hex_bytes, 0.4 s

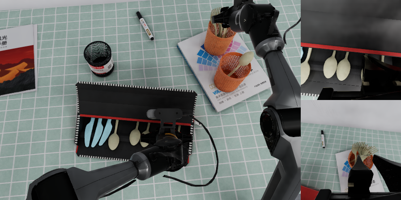R 229 608 522, -9 81 58, 98 -3 19, 35. L 37 769 213, 0 87 49, 100 0 -1, 6. Camera 785, -1 92 38, 100 1 0

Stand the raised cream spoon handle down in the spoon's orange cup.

800808808807808824A027FA7FD803800800800FFF
